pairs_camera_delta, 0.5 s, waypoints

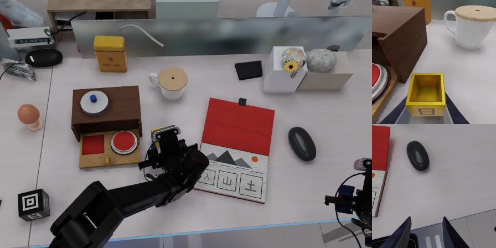R 383 158 742, 4 -17 98, 99 16 -2, 39. L -75 45 934, -37 -60 71, 93 -28 24, 38. Camera 865, 7 -50 -86

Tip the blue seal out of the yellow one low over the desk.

R: position x=+0 y=-1 z=+0 rotation rx=-0.4 ry=+0.2 rz=+0.2 grip=+1 | L: position x=-1 y=+5 z=+7 rotation rx=-0.2 ry=-0.2 rz=+0.0 grip=-38
